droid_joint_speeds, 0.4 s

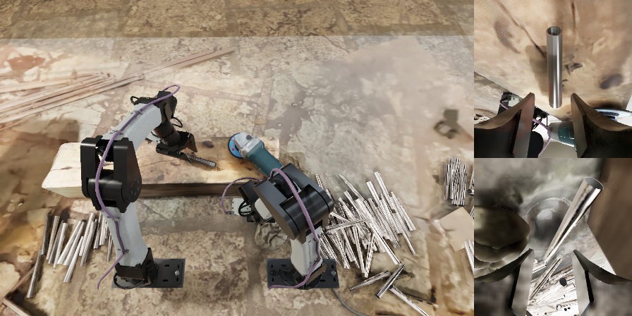R joints 33 114 27 9 13 -56, 224 -161 -106, 28 -8 -96, 96 -2 28, 44. L joints -6 124 94 -64 10 -75, 378 131 43, -8 -16 -98, 94 -35 -2, 42. Camera 11 -44 808, 42 1 -91, 0 -100 -1

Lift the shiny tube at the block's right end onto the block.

[-0.09, 0.08, -0.02, 0.18, -0.03, -0.15, 0.50, -0.07, -0.03, -0.11, 0.19, 0.00, -0.14, 0.52]
